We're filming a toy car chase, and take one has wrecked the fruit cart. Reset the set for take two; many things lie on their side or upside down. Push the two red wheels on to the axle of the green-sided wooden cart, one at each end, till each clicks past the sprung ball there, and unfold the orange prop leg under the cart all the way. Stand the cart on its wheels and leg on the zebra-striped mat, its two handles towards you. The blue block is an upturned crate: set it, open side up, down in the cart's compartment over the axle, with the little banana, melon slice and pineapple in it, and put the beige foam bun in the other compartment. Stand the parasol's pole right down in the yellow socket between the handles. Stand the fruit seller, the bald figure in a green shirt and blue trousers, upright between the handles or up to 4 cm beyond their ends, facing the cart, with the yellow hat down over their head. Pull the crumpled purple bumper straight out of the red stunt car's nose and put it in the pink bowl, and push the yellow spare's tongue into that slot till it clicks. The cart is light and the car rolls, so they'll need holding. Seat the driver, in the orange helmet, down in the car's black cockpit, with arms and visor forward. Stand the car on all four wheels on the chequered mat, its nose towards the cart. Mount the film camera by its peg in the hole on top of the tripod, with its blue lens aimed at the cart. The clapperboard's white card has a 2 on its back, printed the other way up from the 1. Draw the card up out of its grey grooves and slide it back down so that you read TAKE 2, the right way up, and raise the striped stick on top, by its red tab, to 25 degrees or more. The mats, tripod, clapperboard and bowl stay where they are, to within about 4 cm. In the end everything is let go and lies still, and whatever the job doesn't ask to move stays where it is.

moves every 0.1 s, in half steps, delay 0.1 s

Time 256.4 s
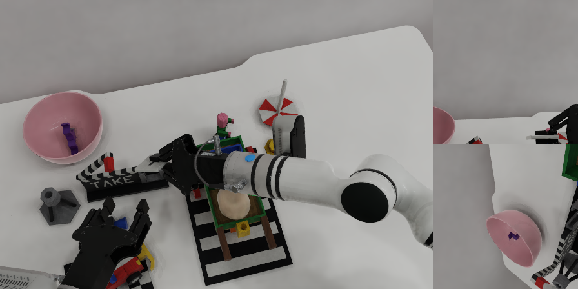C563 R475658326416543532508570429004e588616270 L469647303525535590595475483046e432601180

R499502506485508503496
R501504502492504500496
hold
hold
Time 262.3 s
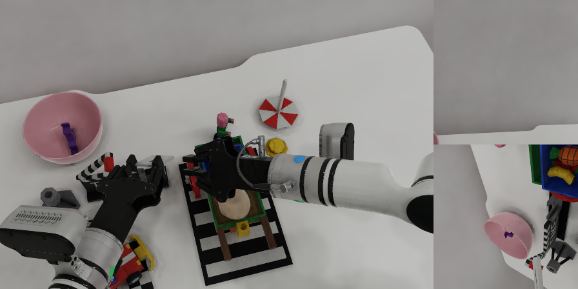C563 R489648319417545532504562422013e602615263 L473650321526531591594472482037e433611197

hold
R510500502 L499508506493496502490
R521500505 L495514513485494504490
R535500509 L499520520475492508490
R543500510 L496524526470490511490
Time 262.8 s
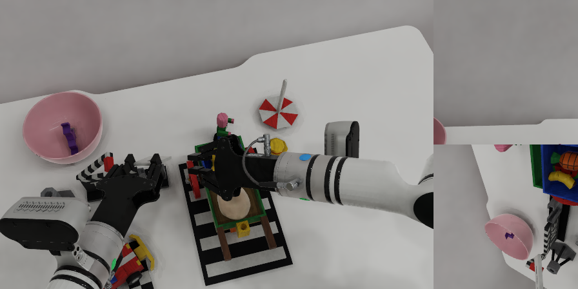C563 R491648320416545532504562422013e605614264 L472653323522539589596473489037e431610203

R552502515 L497524528468490513490
R556502514 L495524530466490512490
R558504516 L499522531466490512490
R556504516 L494522532468488513490
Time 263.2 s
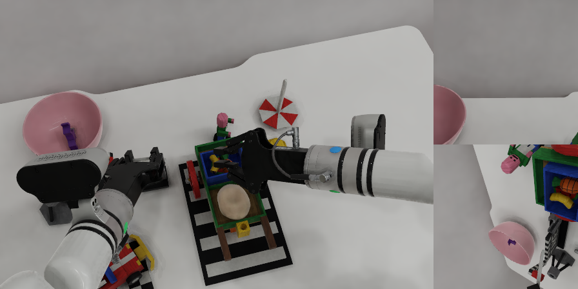C563 R501648323416545532504563422013e613608265 L470658328511561578598479503037e426606224

R548504514 L497524530468488513490
R542506512 L497526530466488512490
R533504510 L497524528470490511490
R525502508 L498520524477490511490
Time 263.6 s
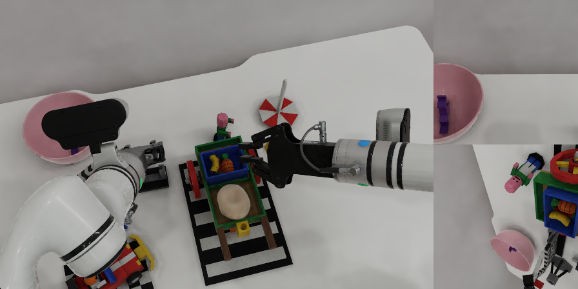C563 R510648325416545532504563422013e619603265 L468664335497580560598491517037e432601247

R516502504 L498518516482492508490
R509502504 L502516509491498504490
R505502503 L499518504
L502520500498500500490
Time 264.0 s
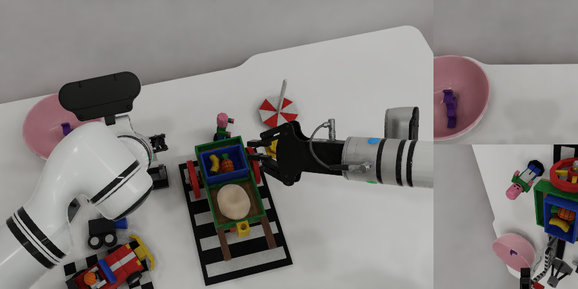C563 R512648326416545532504562422013e621603264 L468667337492584554598496520037e437598255

L500520500
L500518500496500501490
L500518498
L504512501
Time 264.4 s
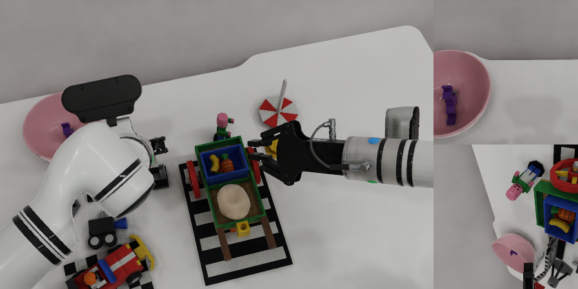C563 R512648326417545532504562422013e621603264 L467670337492585552598497521037e439598255

L504506499
L502504499
hold
hold
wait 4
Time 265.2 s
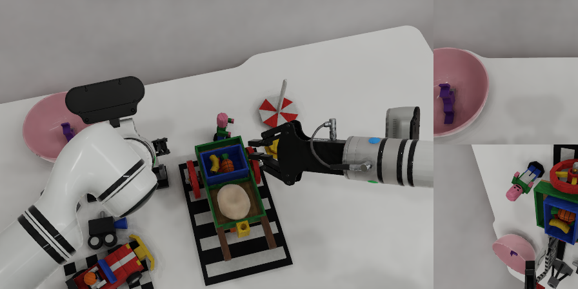C563 R513648326417545532504562422013e621603264 L468671337492585552598497521037e439599255

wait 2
L500506500
L502512500
L502510499
L502510500
L500512500
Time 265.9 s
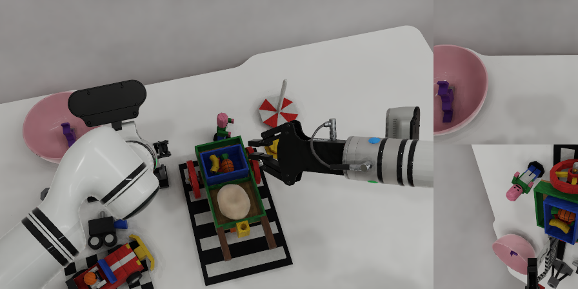C563 R513648326417545532504562422013e621603264 L468674337492585552598497521037e440600255

L500512500
L500512500
L500512500
L500510500
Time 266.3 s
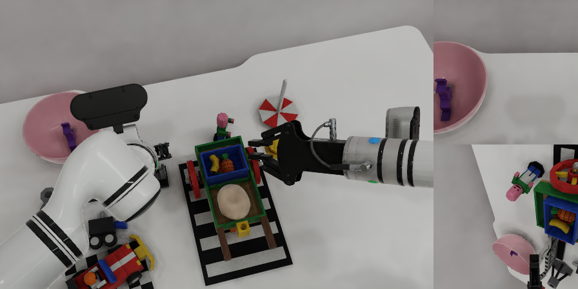C563 R513648326417545532504562422013e621603264 L468676337492585552598497521037e441600255

L500510500
L500514500
L498512500
L500510500
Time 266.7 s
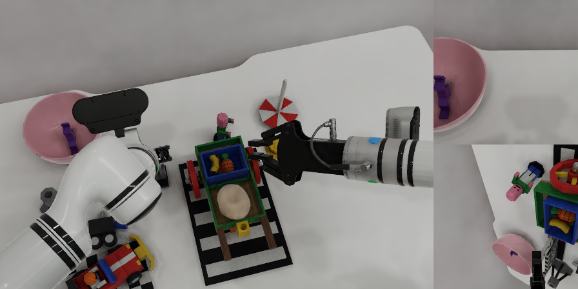C563 R513648326417545532504562422013e621603264 L468678337492585552598497521037e441601254

L500512500
L500510498
L500510500
L500512500e502496507
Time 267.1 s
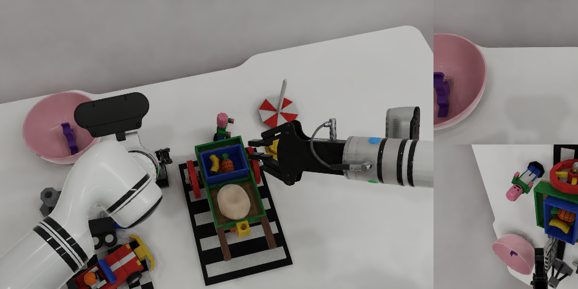C563 R513648326417545532504562422013e621603264 L468680337492585552598497521037e442602254

L500512500
L500510502
L500510502
L500508500
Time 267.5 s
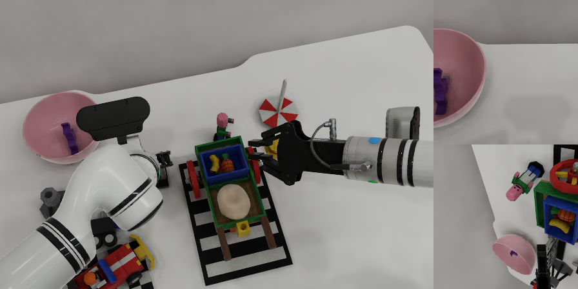C563 R513648326417545532504562422013e621603264 L468683337492585552598497521037e442602254

hold
L500500500
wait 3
L500500500500500500514
L500500500500500500511
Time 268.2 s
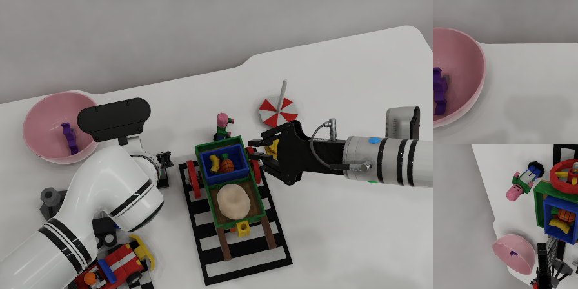C563 R513648326417545532504562422013e621603264 L468683337492585552598497521037e442602254

L500500500500500500508
hold
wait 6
L503480488
L504460476
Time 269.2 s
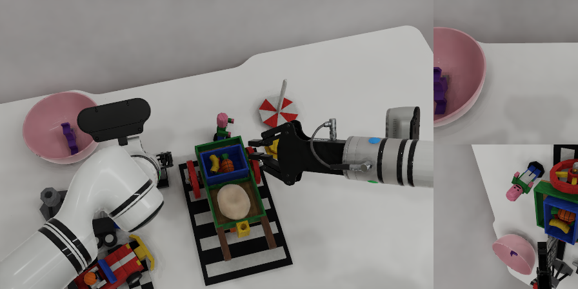C563 R513648326417545532504562422013e621603264 L469683337492585552598497521046e442602254

L507456463492502500500
L507460454484500498500
L512470451474500498500
L512484449468502496500
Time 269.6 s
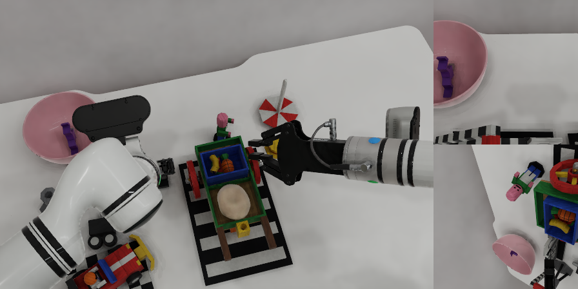C563 R513648326417545532504562422013e621603264 L470676328493590544598498521046e439599255

L491496444468502496500
L467504441468500496500
L467504459478498499500
L462506468484498498500
